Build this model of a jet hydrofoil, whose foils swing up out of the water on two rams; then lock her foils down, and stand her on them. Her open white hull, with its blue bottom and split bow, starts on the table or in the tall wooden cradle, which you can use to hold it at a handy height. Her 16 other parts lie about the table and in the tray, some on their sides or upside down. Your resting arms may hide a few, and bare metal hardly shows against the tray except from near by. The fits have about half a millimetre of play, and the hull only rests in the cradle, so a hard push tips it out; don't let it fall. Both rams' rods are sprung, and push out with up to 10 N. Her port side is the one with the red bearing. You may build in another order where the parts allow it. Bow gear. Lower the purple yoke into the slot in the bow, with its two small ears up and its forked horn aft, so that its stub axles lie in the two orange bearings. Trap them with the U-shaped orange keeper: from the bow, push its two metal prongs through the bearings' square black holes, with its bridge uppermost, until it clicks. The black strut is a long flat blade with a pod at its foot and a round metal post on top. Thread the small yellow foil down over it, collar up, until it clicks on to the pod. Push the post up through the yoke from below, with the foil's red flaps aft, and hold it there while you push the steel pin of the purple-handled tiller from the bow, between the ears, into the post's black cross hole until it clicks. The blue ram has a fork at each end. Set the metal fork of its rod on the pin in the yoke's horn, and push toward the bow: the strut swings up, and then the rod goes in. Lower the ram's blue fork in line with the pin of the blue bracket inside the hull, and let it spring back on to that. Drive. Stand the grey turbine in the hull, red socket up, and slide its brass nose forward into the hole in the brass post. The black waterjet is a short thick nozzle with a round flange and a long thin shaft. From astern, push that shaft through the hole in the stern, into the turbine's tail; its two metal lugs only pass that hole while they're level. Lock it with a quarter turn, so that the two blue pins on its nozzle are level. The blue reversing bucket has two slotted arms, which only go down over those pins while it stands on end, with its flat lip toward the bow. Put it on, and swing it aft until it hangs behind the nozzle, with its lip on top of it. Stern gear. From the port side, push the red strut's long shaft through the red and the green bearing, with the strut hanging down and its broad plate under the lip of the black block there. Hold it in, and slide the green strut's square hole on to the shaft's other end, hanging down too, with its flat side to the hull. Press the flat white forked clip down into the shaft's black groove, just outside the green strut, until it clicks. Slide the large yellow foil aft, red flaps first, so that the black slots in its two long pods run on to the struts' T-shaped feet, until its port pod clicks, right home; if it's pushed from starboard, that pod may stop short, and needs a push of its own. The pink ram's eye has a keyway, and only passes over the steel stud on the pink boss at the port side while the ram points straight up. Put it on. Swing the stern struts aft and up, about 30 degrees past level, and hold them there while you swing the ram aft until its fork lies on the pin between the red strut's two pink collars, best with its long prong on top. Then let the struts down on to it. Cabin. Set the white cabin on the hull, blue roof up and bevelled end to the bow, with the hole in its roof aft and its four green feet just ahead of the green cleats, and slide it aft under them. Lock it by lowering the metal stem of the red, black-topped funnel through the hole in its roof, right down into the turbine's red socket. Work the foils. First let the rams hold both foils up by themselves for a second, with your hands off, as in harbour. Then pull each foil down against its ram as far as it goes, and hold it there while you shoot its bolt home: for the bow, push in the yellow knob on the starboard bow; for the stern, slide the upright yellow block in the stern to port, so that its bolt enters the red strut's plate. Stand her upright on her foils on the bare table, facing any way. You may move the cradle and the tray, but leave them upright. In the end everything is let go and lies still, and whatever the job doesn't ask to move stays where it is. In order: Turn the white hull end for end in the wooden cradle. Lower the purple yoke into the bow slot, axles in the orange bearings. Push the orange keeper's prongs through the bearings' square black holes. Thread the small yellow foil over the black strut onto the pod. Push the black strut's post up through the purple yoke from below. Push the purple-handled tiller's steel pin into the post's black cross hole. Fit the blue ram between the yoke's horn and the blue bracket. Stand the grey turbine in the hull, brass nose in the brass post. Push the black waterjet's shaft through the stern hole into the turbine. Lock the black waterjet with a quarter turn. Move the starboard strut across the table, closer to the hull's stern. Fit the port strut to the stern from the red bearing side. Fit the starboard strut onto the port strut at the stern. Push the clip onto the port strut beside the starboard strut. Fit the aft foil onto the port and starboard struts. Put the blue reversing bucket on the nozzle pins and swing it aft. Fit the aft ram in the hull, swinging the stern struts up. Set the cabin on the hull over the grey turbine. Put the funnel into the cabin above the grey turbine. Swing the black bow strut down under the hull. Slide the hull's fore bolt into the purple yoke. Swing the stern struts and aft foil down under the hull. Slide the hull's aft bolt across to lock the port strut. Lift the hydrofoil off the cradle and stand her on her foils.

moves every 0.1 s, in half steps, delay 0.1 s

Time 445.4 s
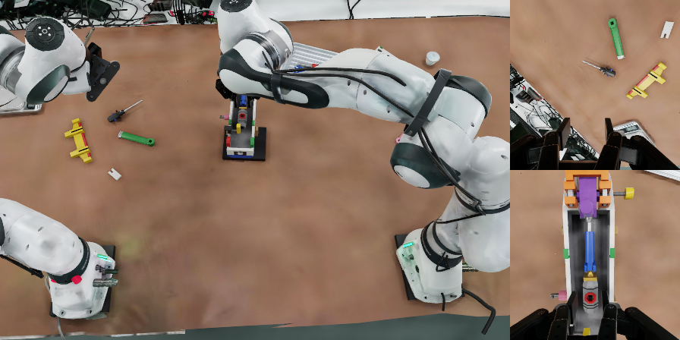C565 R491735415501600498600499497035e584652343 L381720430483589543446528421049e354637291

L431508515490480476500
L424508520489478474500
L420512522489476472500
L431514522488480477500
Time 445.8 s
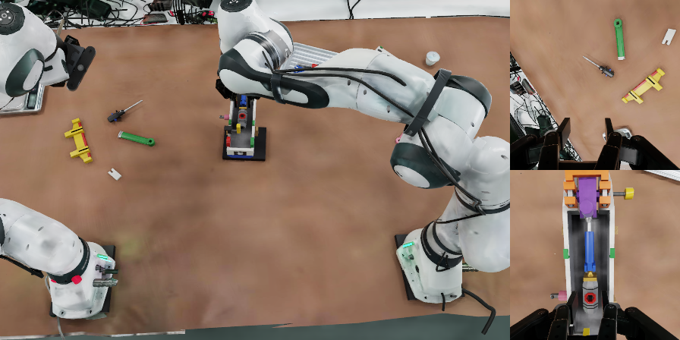C565 R491735415501600498600499497035e584652343 L370720433493592539460533415049e352637292

L424520525486478476500
L423526527484476472500
L441528524485480478500
L456554520482478477500
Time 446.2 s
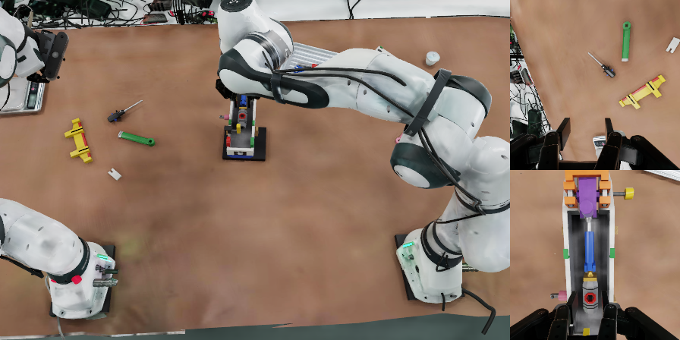C565 R491735415501600498600499497035e584652343 L358720435503593536475536410049e349637294

L476578514480476472500
L491602510480474467500
L496614510481474469500
L497600508484480476500
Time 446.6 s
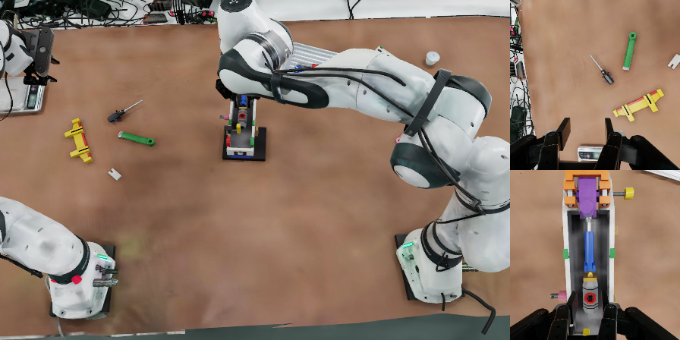C565 R491735415501600498600499497035e584652343 L353728437515594532493533406049e349636300

L502604504484480476500
L505606502485478474500
L504596498486480477500
L503602497486480477500
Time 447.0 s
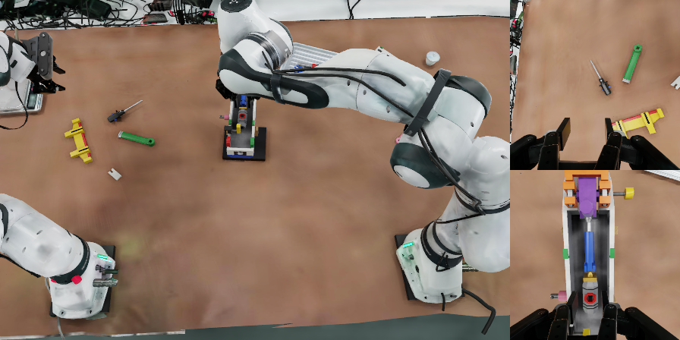C565 R491735415501600498600499497035e584652343 L353740438526592529509528404049e349635309

L503606497486478476500
L503596497487482479500
L498602494485480480500
L498606496485478478500
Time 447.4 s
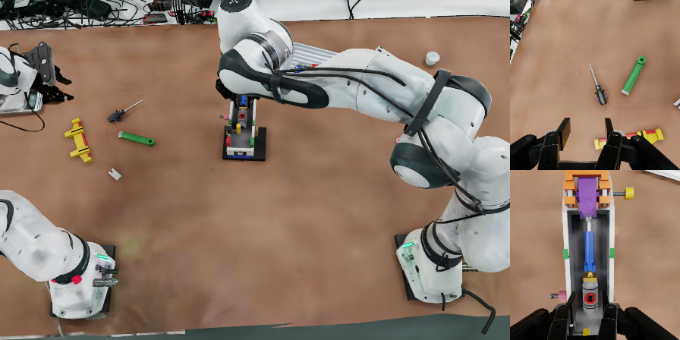C565 R491735415501600498600499497035e584652343 L354752438537588529524521405049e351635318

L497594497484482483500
L492598497483482485500
L490598502482482483500
L489588505483484485500
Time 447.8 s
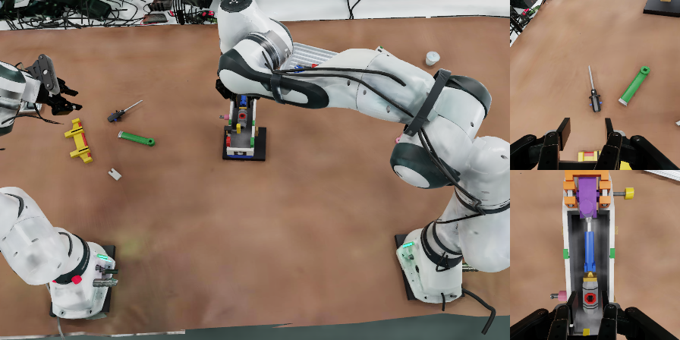C565 R491735415501600498600499497035e584652343 L356764437547582532538513409049e361636331

L486596502481484486500
L487594501483486485500
L493588499484486483500
L494572496488490486500
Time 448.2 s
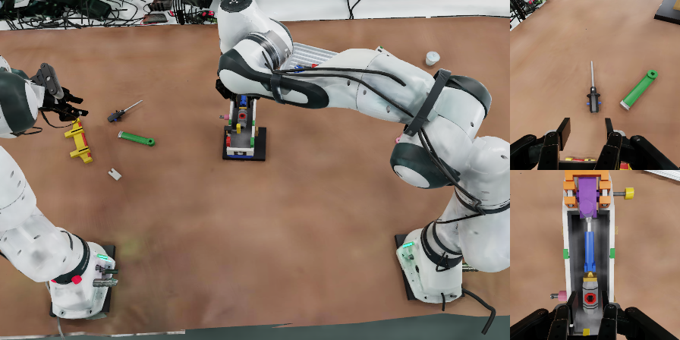C565 R491735415501600498600499497035e584652343 L356776438552579532548504412049e375641348

L499558498489494489500
L505546502493498494500
L510536504496500495500
L512532502
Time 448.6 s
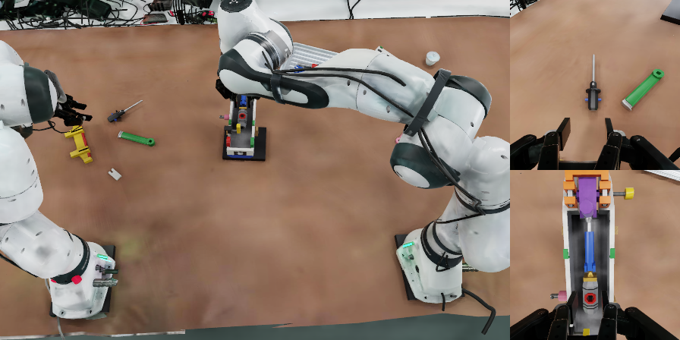C565 R491735415501600498600499497035e584652343 L356783439554578532552499414049e378646357

L510530498
L507530497
L507528497
L507530497495500498500
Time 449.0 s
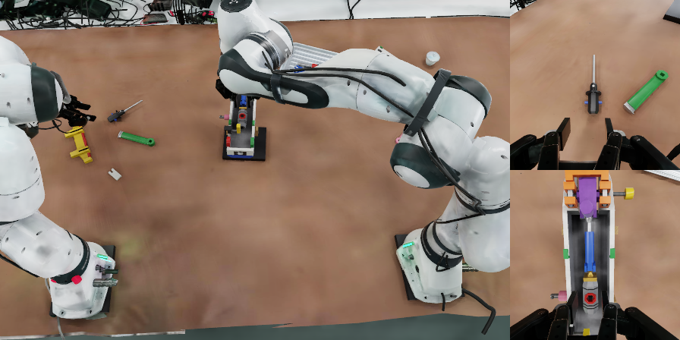C565 R491735415501600498600499497035e584652343 L358786440555577532552499414049e379648359

L504526494495500498500
L501522493
L499518492
L496514491
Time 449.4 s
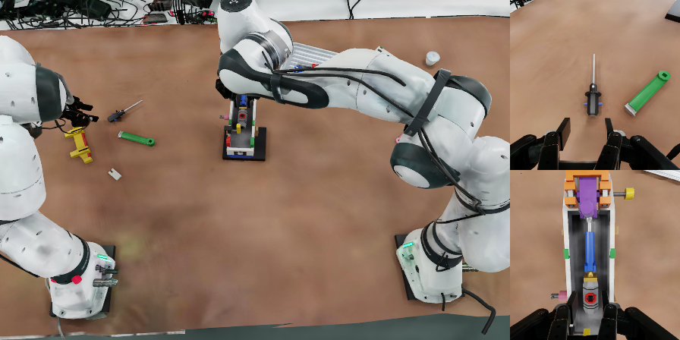C565 R491735415501600498600499497035e584652343 L359788441555577532552499415049e380649360

L496512491
L496512491
L498512490
L498512490
L499512492
L499512492
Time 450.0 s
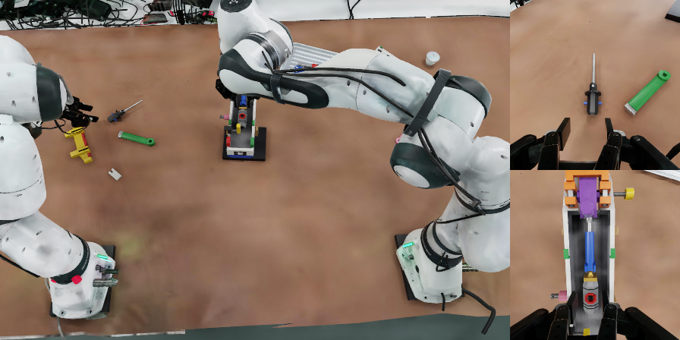C565 R491735415501600498600499497035e584652343 L359788441555577532552498415049e380649361

L500510494
L500510494
L500510494
L500510494
L500510494
L498508494
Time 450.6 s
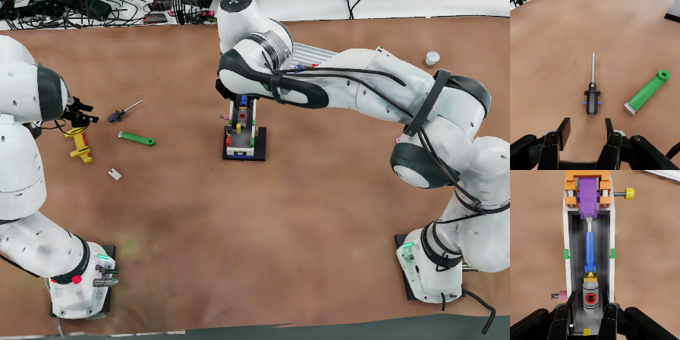C565 R491735415501600498600499497035e584652343 L359789440555577532552498415049e380650361

L497506497
L497502497
hold
hold
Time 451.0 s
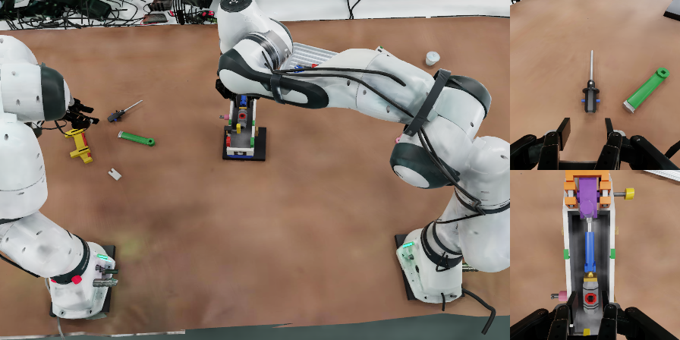C565 R491735415501600498600499497035e584652343 L359790440555577531552497414049e381651362

L497496499
L497496499
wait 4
L513514505
L526532511502500504500
L526532511
L529544512500502506500
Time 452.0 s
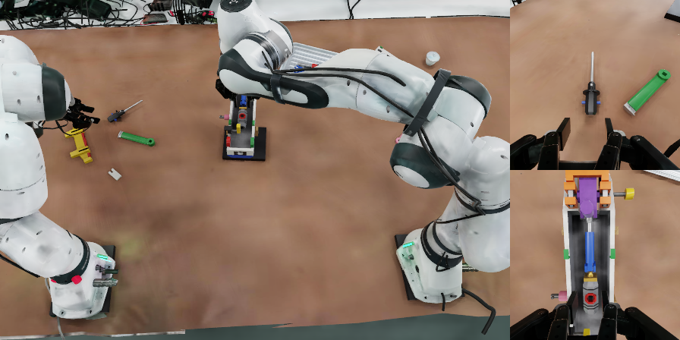C565 R491735415501600498600499497035e584652343 L360790441556577532552497415049e382651363

L522546512501500508500
L519544516501500508500
L516542513500500506500
L513536512500500506500
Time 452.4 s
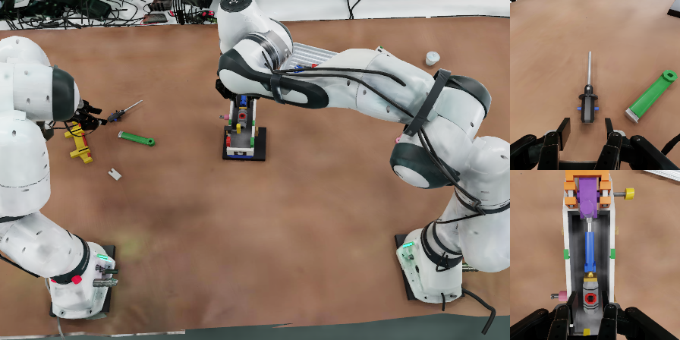C565 R491735415501600498600499497035e584652343 L365795442556577532552498414049e384654365

L509530511500498506500
L506526510
L506524509
L507524508
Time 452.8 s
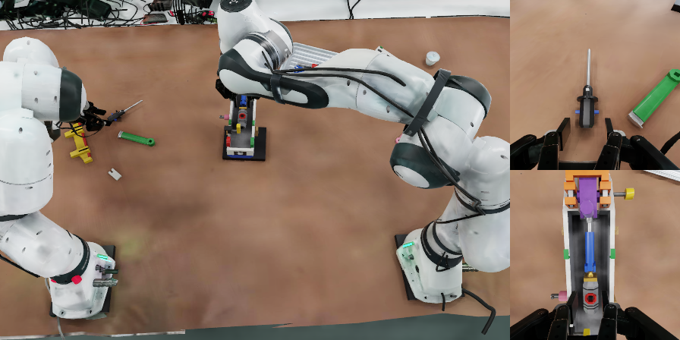C565 R491735415501600498600499497035e584652343 L367799443555577532552498414049e386657368

L507524508
L502520506
L500516504
L497512503
